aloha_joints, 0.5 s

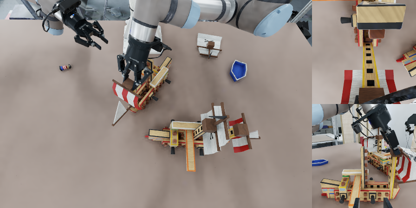R joints 1 -95 111 6 56 13, 277 -183 225, 55 76 -34, 81 -58 0, 43. L joints -30 -141 -96 -101 -93 -217, 505 -53 241, 40 -30 -87, 60 80 0, 41. Camera 803 7 704, -42 7 -91, 6 100 5
[-0.524, -2.460, -1.667, -1.755, -1.616, -3.783, 0.47, 0.011, -1.664, 1.929, 0.097, 0.983, 0.224, 0.49]

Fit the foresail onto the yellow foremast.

[-0.521, -2.456, -1.657, -1.768, -1.612, -3.785, 0.01, 0.011, -1.664, 1.929, 0.097, 0.984, 0.224, 0.49]
